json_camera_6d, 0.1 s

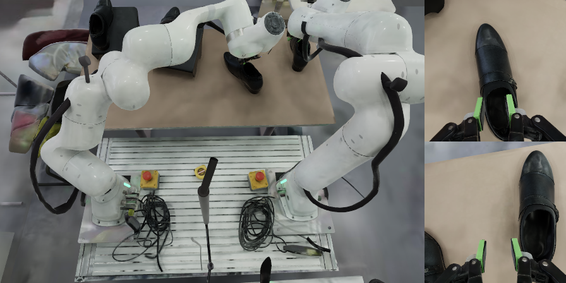R 376 -474 1117, -13 0 99, 99 5 13, 34. L 154 -360 1066, -10 -3 99, 86 -50 7, 29. Camera 986, 2 -40 -92
{"right": {"position": [0.376, -0.474, 1.117], "rotation": [0.051, -0.999, 0.010, 0.990, 0.052, 0.133], "gripper": 0.034}, "left": {"position": [0.154, -0.360, 1.066], "rotation": [-0.496, -0.866, -0.072, 0.863, -0.500, 0.070], "gripper": 0.029}}

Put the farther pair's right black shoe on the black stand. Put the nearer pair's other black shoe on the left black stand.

{"right": {"position": [0.409, -0.475, 1.131], "rotation": [0.049, -0.999, 0.012, 0.989, 0.050, 0.137], "gripper": 0.034}, "left": {"position": [0.196, -0.349, 1.074], "rotation": [-0.495, -0.866, -0.073, 0.863, -0.499, 0.074], "gripper": 0.028}}
